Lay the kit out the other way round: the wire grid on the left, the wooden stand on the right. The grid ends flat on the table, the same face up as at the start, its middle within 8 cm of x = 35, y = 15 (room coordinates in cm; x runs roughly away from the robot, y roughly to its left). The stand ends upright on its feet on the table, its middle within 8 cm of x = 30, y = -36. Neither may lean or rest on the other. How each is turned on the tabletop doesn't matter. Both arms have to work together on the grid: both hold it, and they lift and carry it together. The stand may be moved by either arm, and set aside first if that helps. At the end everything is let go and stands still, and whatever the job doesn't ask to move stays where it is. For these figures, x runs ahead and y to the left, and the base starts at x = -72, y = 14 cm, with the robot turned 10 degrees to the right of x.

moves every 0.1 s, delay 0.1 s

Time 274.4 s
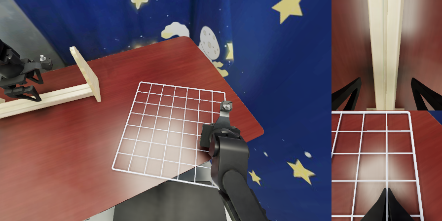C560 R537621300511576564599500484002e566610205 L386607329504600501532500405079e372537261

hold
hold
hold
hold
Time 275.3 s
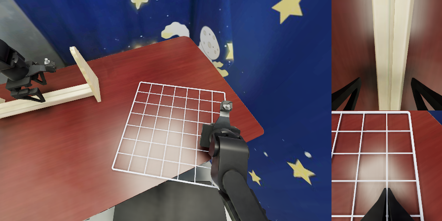C560 R537621300511576564599500484002e566610205 L386615330504600503531502405079e374541263

L501522497
L500514497
L500508496
L499505496499500500487e500495502
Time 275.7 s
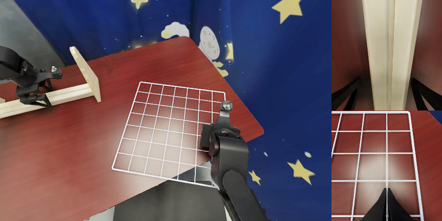C560 R537621300511576564599500484002e566610205 L386620330504600502531501405079e375543264

L500505496499500500487e499494502
L496503495498501502460
L497500496499500501460
L497499498500500501460
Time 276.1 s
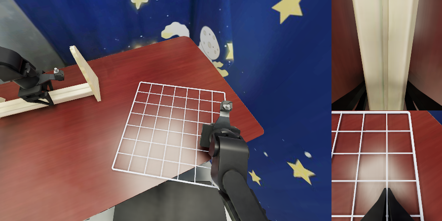C560 R537621300511576564599500484002e566610205 L387621330504600502530500405052e375543265

L496500497500500500460
L496500497500500500460
L497491498
L499482499
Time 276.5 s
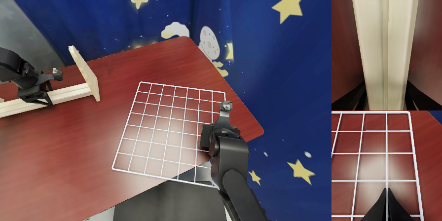C560 R537621300511576564599500484002e566610205 L386620329504600500531499405052e374541264

L500476502
L500473505
L501483504
L501493503
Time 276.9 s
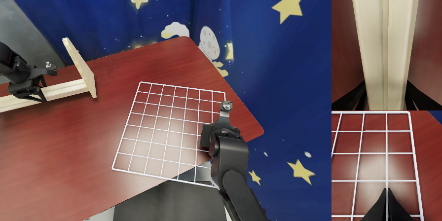C560 R537621300511576564599500484002e566610205 L385613330504600502531500405052e373539263

L502499501
L502499501
L502499501
L502498501
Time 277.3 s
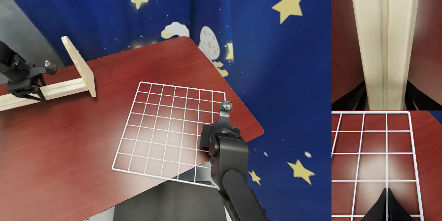C560 R537621300511576564599500484002e566610205 L386613329504600501531500405052e373538263

L501498501
hold
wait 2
L512499506
L524499510500502500490
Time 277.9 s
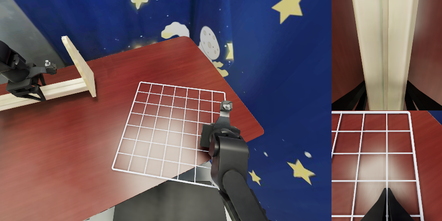C560 R537621300511576564599500484002e566610205 L386612330504600501532500405052e374538264

L535501514500505500490
L545502517500505498490
L545503516500505498490
L541502515500505499490
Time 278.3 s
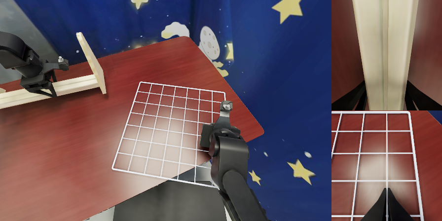C560 R537621300511576564599500484002e566610205 L398612335504600501528500404052e377540268

L539501515500505500490
L542501516501505499490
L545501516501505498490
L544501514500505499490
